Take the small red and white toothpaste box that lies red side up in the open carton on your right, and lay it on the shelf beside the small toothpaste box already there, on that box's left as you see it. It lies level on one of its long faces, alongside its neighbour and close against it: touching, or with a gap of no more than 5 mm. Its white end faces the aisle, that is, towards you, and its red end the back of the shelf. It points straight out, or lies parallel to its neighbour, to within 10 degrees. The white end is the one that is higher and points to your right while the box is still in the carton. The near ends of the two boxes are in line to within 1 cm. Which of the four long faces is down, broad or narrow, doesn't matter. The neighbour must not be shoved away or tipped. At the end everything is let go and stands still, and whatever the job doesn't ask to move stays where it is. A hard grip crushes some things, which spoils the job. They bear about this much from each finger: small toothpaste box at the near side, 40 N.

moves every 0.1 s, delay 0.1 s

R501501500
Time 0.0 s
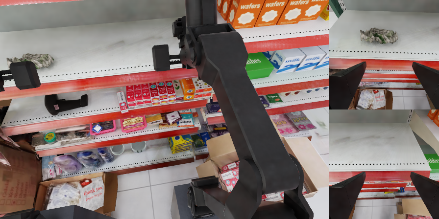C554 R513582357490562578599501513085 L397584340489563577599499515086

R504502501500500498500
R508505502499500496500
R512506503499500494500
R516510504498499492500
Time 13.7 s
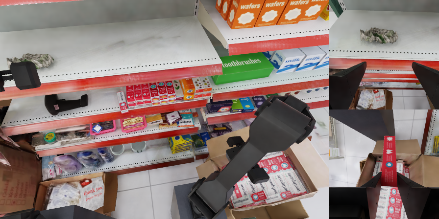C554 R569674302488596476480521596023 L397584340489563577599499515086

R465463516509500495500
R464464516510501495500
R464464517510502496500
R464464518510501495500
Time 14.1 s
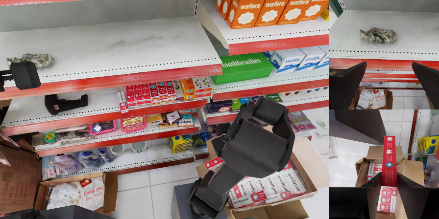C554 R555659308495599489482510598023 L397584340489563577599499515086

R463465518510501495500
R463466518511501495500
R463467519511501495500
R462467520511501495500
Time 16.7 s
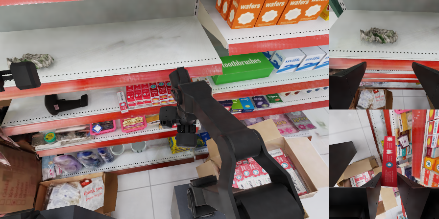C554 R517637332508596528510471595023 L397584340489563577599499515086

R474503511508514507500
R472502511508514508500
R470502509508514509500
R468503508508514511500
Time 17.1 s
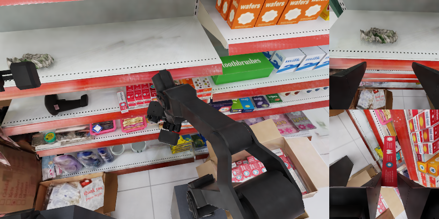C554 R506637336505592538530462588023 L397584340489563577599499515086

R467502506507514512500
R466502504507514513500
R465501502506514514500
R465500501506513515500
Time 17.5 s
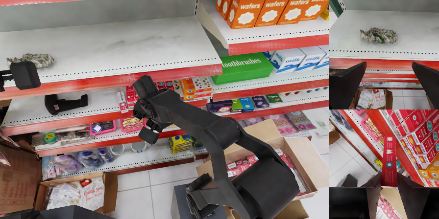C554 R493638339498588547553461575023 L397584340489563577599499515086

R465500499505513515500
R466500497504512515500
R467500495503511515500
R469500493502510516500
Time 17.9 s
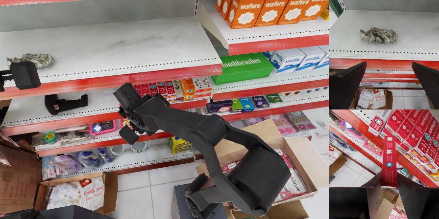C554 R479638339490583555572468562023 L397584340489563577599499515086

R471500493502509515500
R472500492501509514500
R475500491500508513500
R477499491500507513500
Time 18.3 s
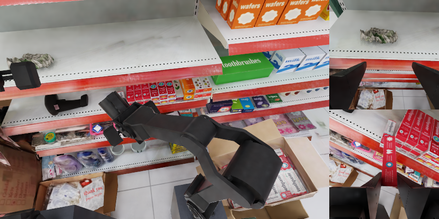C554 R467638336481578559584483551023 L397584340489563577599499515086

R481499492500506511500
R484499493500505509500
R488500494499504507500
R492501495499503505500
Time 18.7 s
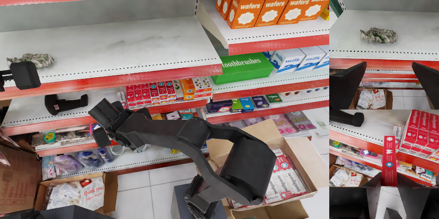C554 R459637333474575561590495544023 L397584340489563577599499515086

R495500498500502503500
R498501499
hold
hold
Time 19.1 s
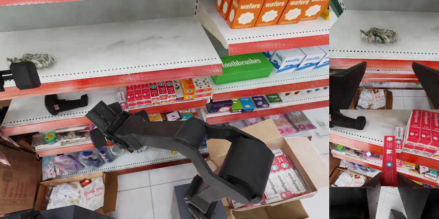C554 R458637332472574561591499542023 L397584340489563577599499515086

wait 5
R497501505500501500500
R489505517500504501500
R480512530501509503500
R476519540502512504500
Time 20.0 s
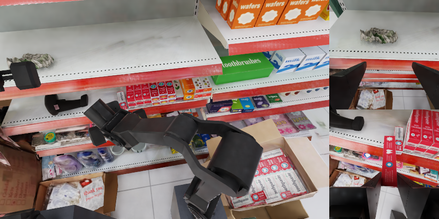C554 R455639336475574562592499538023 L397584340489563577599499515086

R476525542502512504500
R481525537501510503500
R489518524501507502500
R495508510501503501500
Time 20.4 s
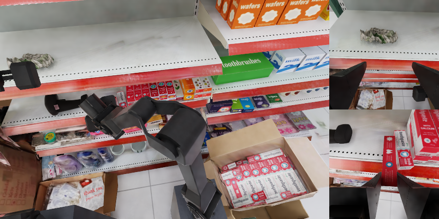C554 R447649351481572567597503524023 L397584340489563577599499515086

R499502502
hold
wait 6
R501504502
R502508504
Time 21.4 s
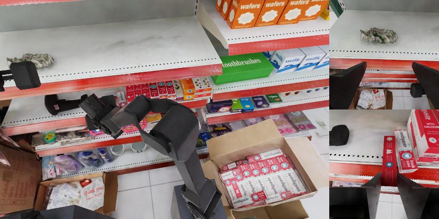C554 R447650353482571568597503522023 L397584340489563577599499515086

R502508502500500499514
R500503500500500499508
hold
R500501499500500499494
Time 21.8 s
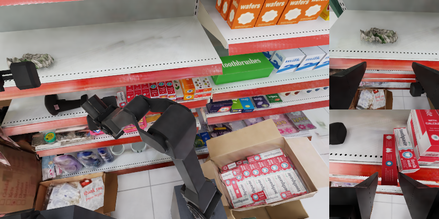C554 R447652354482571568597503522031 L397584340489563577599499515086

R500501500500500500505
R499500500
hold
hold
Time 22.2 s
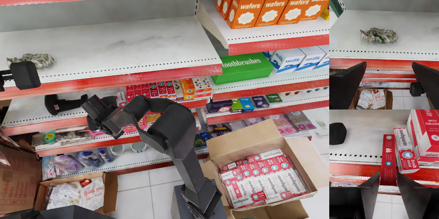C554 R447652354482571568597503522030 L397584340489563577599499515086

R502500494500497499505
R503500489500494499505
R504501485501492498500
R503500487501493499500
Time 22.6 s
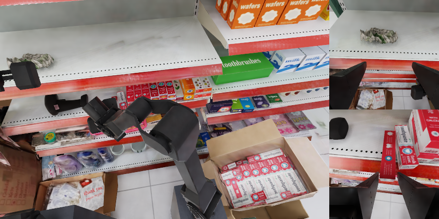C554 R448653351480571567596502527035 L397584340489563577599499515086

R503500488501493499500
R503500489500493499500
R503500490500494499500
R503500491500495500500
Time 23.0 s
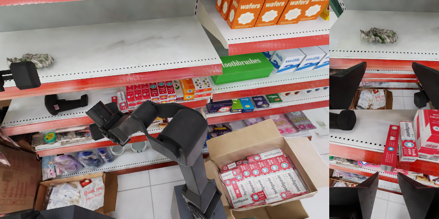C554 R449653346475571566593500536035 L397584340489563577599499515086

R503500492501495500500
R502500494501496499500
R498499496
R495499498
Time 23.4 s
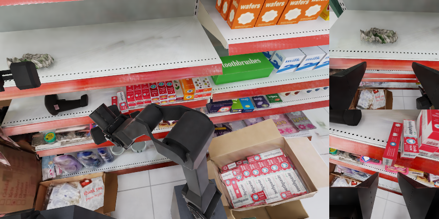C554 R450653343471571564591499542035 L397584340489563577599499515086

R493499499
R493499499
R494500499
R495500499
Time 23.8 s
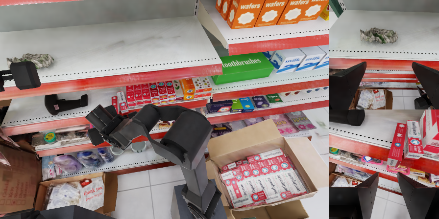C554 R448653343471571564591498542035 L397584340489563577599499515086

R495499499
R496499499
R495499499
R495500499
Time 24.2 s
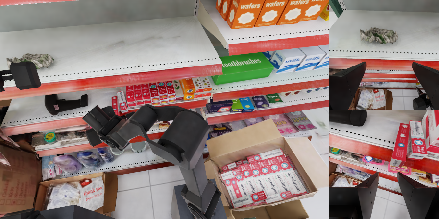C554 R446653342471571564591498542035 L397584340489563577599499515086

R495500500
R495499499
R495499499
R495499499
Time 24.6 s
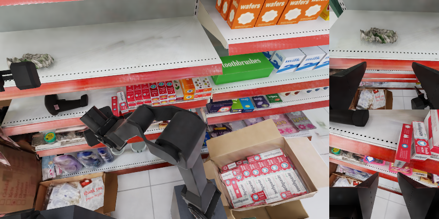C554 R444652342471571564591498542035 L397584340489563577599499515086

R496499500
hold
hold
hold
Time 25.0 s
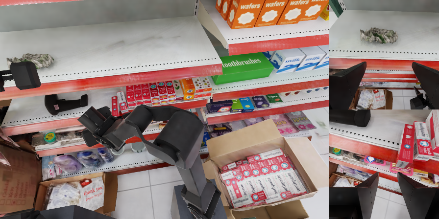C554 R443652342471571564591498542035 L397584340489563577599499515086

hold
R499499504
R499500507500499501500
R498498508
R499499507
R500499506
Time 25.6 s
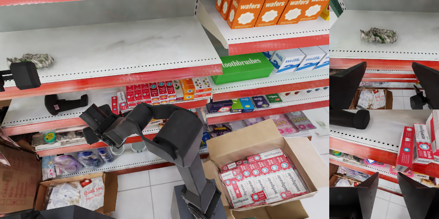C554 R443652344470571564590499543035 L397584340489563577599499515086

R501501506
R502500505
R501500505
R501499505
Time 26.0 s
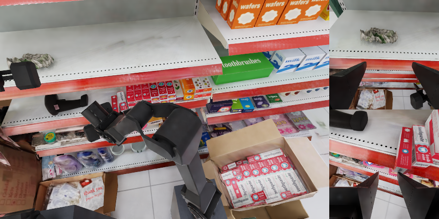C554 R444652346470571564590499543035 L397584340489563577599499515086

R501499504
R500499504
R500499504
R501499504
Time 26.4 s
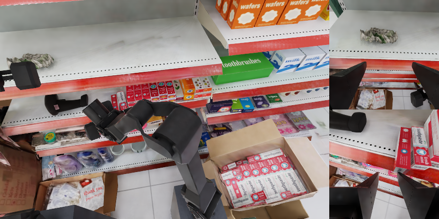C554 R444652348470571564590499543035 L397584340489563577599499515086

R502500504
R501500505
R500499505
R501499505
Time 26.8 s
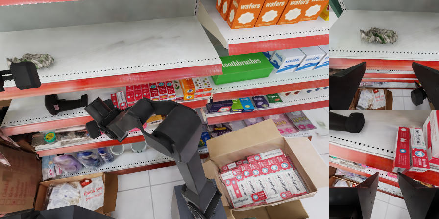C554 R444652350470571564590499543035 L397584340489563577599499515086

R500499503
hold
hold
hold
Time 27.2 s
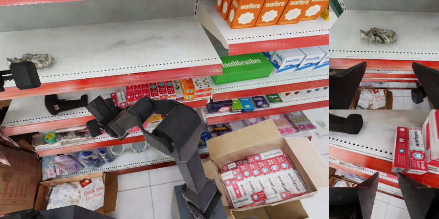C554 R445652351470571564591499542035 L397584340489563577599499515086

hold
R495499498
R491500495
R489500495
R492500496
R492500496
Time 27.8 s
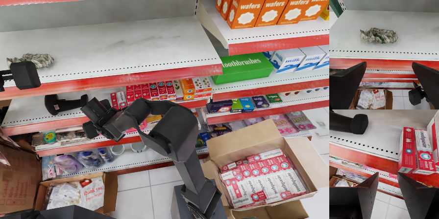C554 R441652349470571564590499543035 L397584340489563577599499515086

R493500496
R495500500
R497500505
R497500507
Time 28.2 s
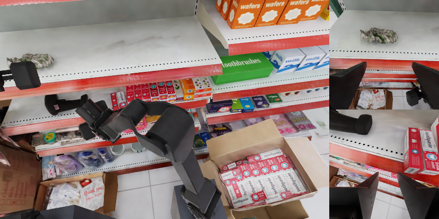C554 R439652348470571564590499543035 L397584340489563577599499515086

R497500505
R498500505
R498500504
R498499505
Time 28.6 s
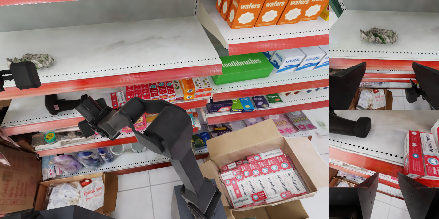C554 R438652351470571564590500543035 L397584340489563577599499515086

R498500504
R498500503
R501500502
R504501502
